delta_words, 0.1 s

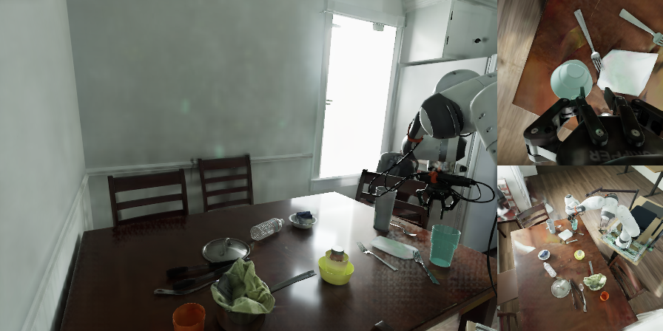R 724 394 972, 3 100 -3, -80 4 59, 38. Camera 580, 1 22 98, 100 -3 0

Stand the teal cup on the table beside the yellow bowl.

R right 2 down 1 away 1 tipaway 0 open 1
